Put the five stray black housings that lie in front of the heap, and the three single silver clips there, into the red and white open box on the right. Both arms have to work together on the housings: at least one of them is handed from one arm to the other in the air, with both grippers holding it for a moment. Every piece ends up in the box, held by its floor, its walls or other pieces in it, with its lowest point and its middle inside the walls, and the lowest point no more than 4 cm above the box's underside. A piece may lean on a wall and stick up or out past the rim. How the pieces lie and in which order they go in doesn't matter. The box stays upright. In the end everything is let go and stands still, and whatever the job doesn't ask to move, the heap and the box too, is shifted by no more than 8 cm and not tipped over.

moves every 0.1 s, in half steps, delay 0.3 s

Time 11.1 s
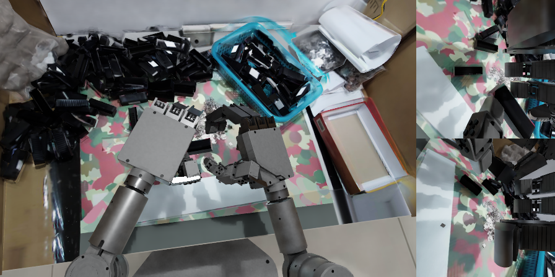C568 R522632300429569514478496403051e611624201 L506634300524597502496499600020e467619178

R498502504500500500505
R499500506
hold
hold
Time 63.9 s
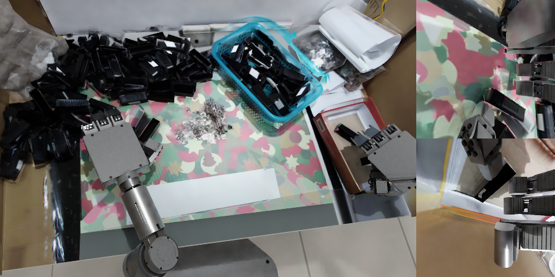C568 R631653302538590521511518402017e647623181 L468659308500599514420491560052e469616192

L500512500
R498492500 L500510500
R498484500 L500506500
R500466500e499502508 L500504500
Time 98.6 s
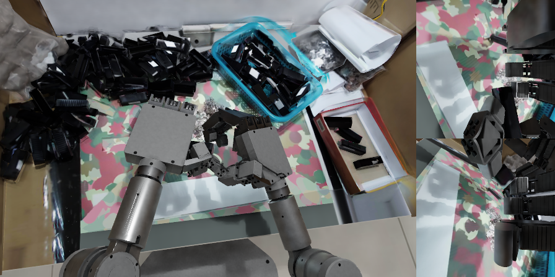C568 R520632298423564506486492401020e613625201 L505633300524596488478518596020e479612179

hold
hold
hold
hold
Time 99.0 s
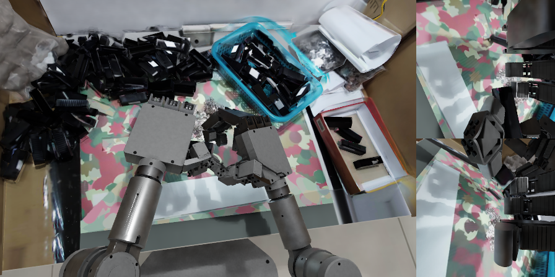C568 R520632298423564506486492401020e612625200 L505633300524596488478518596020e479612179

L500500500500500500526
L500500500500500500526
L500500500500500500509
hold
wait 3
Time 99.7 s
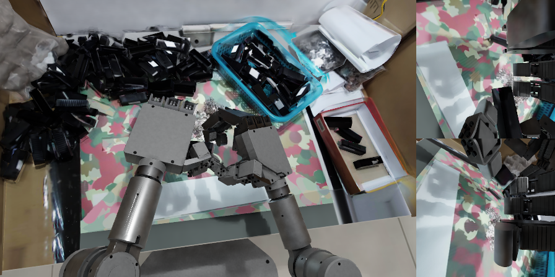C568 R520632298423564506486492401020e612625200 L505633300524596488478518596039e479612179

hold
R506498499 L492502501
R512496497 L486504502
R525492495 L477508505
R533490494 L471508507
R549492496498500498500 L457510509
R561492497498500496500 L447508510
R584496506497500492500 L450502510
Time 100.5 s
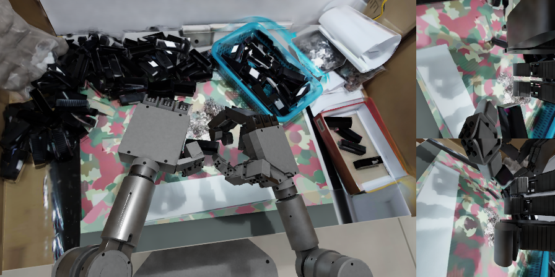C568 R524630298423563506486492401020e614625198 L502635300524596487478518596039e476614180

R601502514494502485500 L459500509
R608504523492502485500 L477498505
R612510527492502481500 L496500502
R615512533495504475500
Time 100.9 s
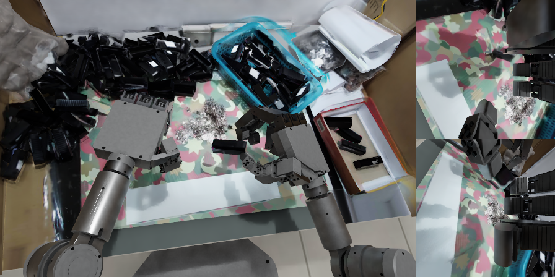C568 R541629299428569506484492402020e624627194 L492636302524596487478518596039e469617183

R614514537495504475500
R616508540495508471500
R616502538494510469500
R617488530491512471500e595444567
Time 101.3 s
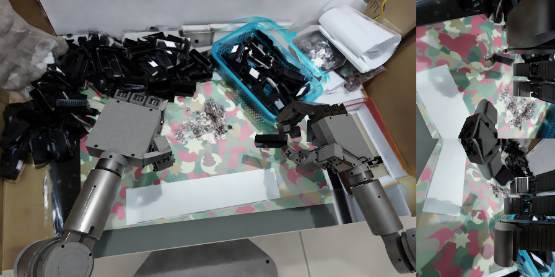C568 R565632305441580504480490403020e647626205 L490636303524596487478518596039e468618184

R618480526492514469500
R617474518490514469500
R614468509489514471500
R602474506491514475500
